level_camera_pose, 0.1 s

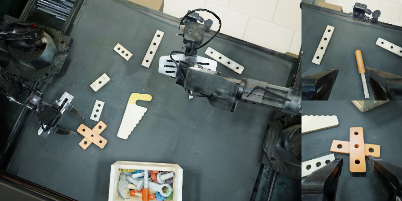R -241 738 49, 73 53 -43, -52 2 -85, 42. L 99 653 236, 5 86 50, 100 -1 -9, 49. Camera 779, 0 98 18, 100 0 0
R440684262573553457448502415042 L525663309505586550600499491049

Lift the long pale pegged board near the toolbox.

R442678266571555456453490412043 L525663309505586550600500491050
